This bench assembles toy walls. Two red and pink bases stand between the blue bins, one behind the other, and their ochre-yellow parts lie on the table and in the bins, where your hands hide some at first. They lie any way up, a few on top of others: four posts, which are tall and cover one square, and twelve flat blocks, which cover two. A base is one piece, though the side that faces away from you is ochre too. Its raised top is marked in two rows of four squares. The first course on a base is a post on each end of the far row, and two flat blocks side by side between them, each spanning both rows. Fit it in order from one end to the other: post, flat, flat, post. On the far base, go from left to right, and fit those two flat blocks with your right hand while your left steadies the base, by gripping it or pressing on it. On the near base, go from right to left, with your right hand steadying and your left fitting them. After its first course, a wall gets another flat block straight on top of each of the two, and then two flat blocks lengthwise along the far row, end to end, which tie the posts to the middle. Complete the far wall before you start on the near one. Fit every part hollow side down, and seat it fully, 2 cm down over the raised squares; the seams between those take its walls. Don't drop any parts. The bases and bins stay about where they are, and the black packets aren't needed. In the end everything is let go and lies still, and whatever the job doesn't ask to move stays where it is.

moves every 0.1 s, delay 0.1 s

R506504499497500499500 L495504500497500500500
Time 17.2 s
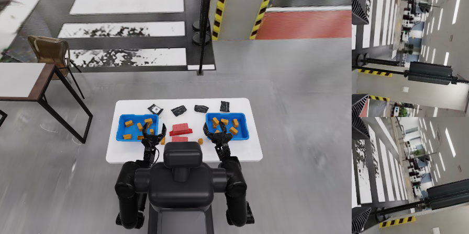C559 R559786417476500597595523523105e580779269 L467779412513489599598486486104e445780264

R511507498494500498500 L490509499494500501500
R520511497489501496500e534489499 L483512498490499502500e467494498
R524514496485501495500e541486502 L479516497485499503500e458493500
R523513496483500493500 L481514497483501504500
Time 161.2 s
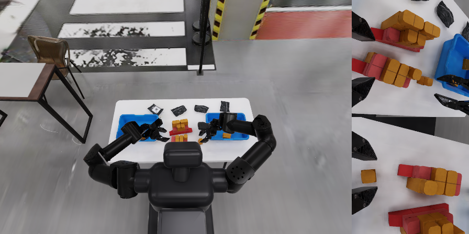C559 R546837403461592495484499599046e613723355 L483827405562575522539496408061e395755327

R507502507500495496500 L478493504498482502500
R504504502500497499500 L479493504498482502500
L479492504499482502500e499507485
L479493504499482502500e502510485
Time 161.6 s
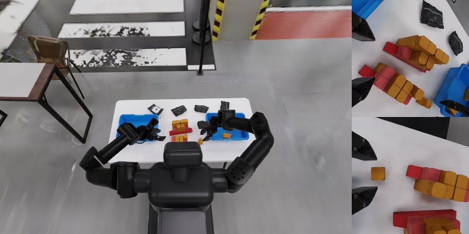C559 R549837406467594492477500597046e610722358 L473825406551578535562495422061e393755321

L480493503498482501500
L479492504498481501500
L479492505498481502500
L479493505498482502500
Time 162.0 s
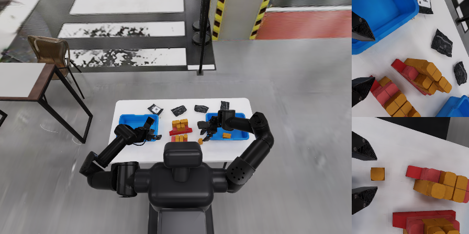C559 R549837405466594492477500597046e610722358 L463823407535582545583495444061e395760316

L478493506499481501500
L476493505499481501500
L475494504498481501500
L472494506498480502500
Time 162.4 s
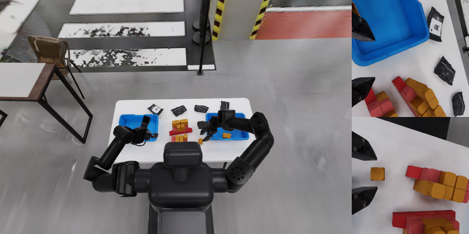C559 R549837405466594492476500597046e610722358 L455821408522584550593497464061e398765313

L472494505498481502500
L483497503498488500500e498499499
L485498503499491500500e494495500
L482498503499491501500
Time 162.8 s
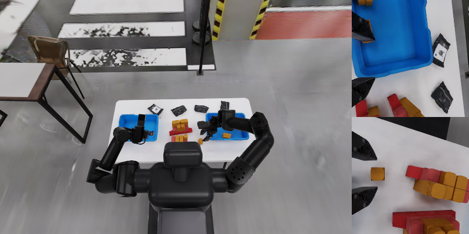C559 R549837405466594492476500597046e610722358 L446819409508586551599499486061e401767312

L484497503499491500500
L486497503499492500500
L491498503499495500500
L492499503500496500500
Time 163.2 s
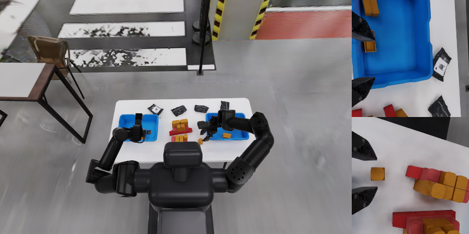C559 R549837405466594492476500597046e610722358 L441818409503586550600500494061e400767312

L491498503500496500500
L491498502500496500500
L491498502500496500500
L491498502500496499500
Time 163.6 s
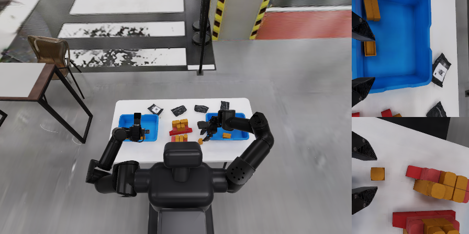C559 R549837405466594492476500597046e610722358 L438817409500586550600501498061e400767312

L494499502500497499500
L496500502
L498501501
hold
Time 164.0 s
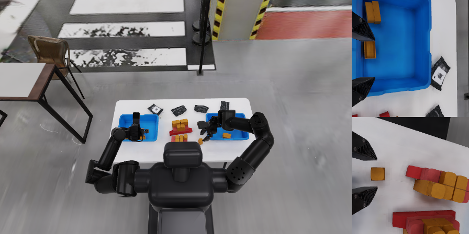C559 R549837405466594492476500597046e610722358 L437817410500586550600500500061e400767312

hold
hold
hold
hold
hold
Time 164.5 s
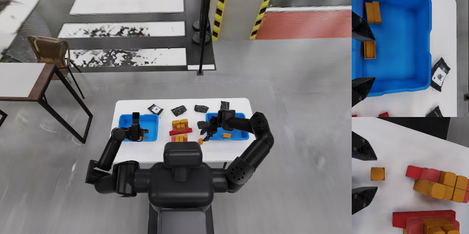C559 R549837405466594492476500597046e610722358 L437817410499586550600500501061e400767312

hold
R498508499 L494505501499499501516
R496515499 L487509501498499501516
R493520497 L478515502497498502513
R492520497 L471519503496497504505
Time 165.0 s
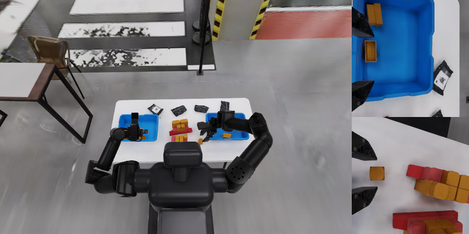C559 R548842405466594493477499597046e608725359 L432821410498588548600501503075e399766312

R493518497 L472519503496496504500
R494513498 L474519503496496504500
R495509499 L472520502495496505500
R495507500 L470521502494496505500
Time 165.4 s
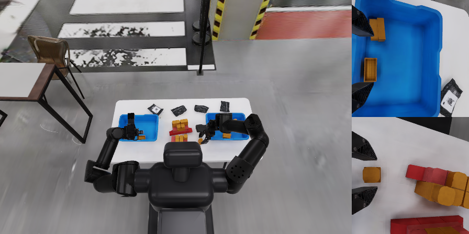C559 R547848404467594492477500597046e606728360 L421828411490590543599507508076e399765313

R496504500 L482512502496498503500
R497501500500500500460 L482512503497498503500
R497500501500500500460 L476517504496497504500
R497500501500500500463 L472521502495496504500
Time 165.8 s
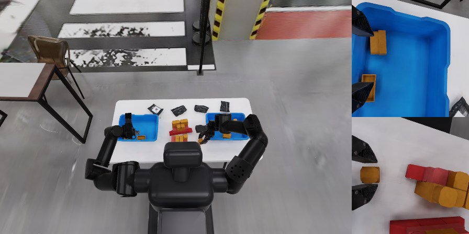C559 R546849405467594492477500597031e605729360 L412834412484591537599512512076e399764317

R498500499499500500476 L477519503496497503500
R499500499499500500475 L481517503497498502500
R498500500500500500476 L488514504
L493511504
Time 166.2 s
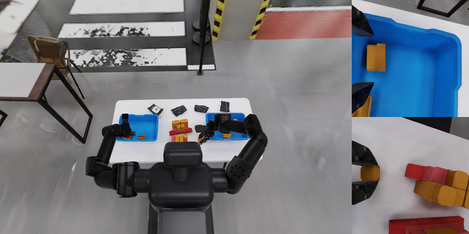C559 R546849405467594492477500597025e604729360 L402843413479593532597517515076e399763321

R499494500 L498506502
R499487499
R500474500
R501465502
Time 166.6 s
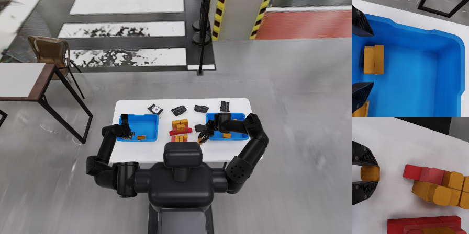C559 R545846404467594492477500597025e606727360 L401844413479593531597517515076e400763321

R500471502
R498471502500502500490e512489493
R497467500500503500490e513488491
R493461504501503501490
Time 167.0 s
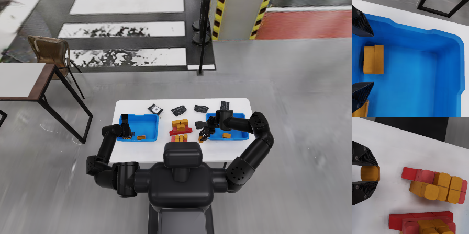C559 R545833404467594492479501598025e610720358 L402844413479593532597517515076e400763321

R485464503501503501490
R478468503501503501490
R475471502501503501490
R470480503501503500490
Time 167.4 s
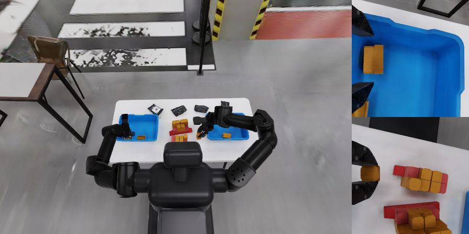C559 R540822404466594494484501599025e611716358 L402844413479593532597517515076e400763321

R464487503501503500490
R462491502500503500490
R463495502500504500490e480509513
R463498503501504501490e479512513
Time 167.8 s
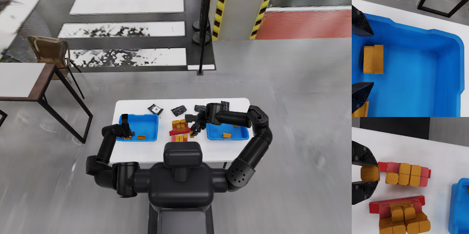C559 R525817406467594497490500600025e603715363 L402844413479593532597517515076e400763321

R461499501500504501490
R463499502500504500490
R462499503500504500490
R463499503500504501490
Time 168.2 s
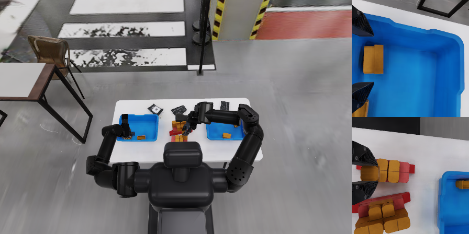C559 R511817406466594498496500600025e594718368 L402844413479593532597517515076e400763321

R463501503500503501490
R466504503500503500490
R469505502e474515505
R478503502500502500490e482513503
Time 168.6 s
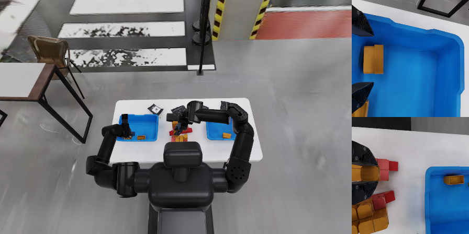C559 R496818407467594500500500600025e582722372 L402844413479593532597517515076e400763321

R485508501
R491511502
R493512501
R495510501
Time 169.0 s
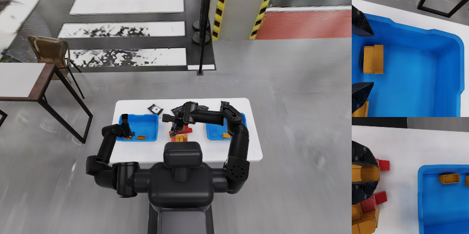C559 R491821407466594500502501600025e577726372 L402844413479593532597517515076e400763321

R496508501501501500490
R498505501
R499505500
R500506501
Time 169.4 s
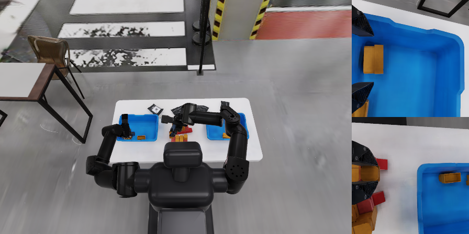C559 R490824407466594501502500600025e575728372 L402844413479593532597517515076e400763321

R500507501
R500507500
R500504500
hold
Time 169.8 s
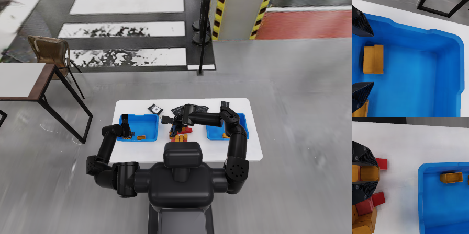C559 R490827406466594501503500600025e575730372 L402844413479593532597517515076e400763321

hold
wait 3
R502502500500500497490
R504503500499500493490
R505503500499500492490
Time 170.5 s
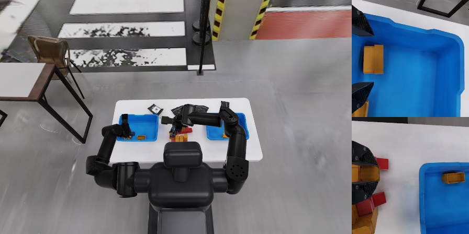C559 R490828406470596500502500600025e573729372 L402844413479593532597517515076e400763321

R505502501500500492490
R505504500500500495490
R501505500
R502505500
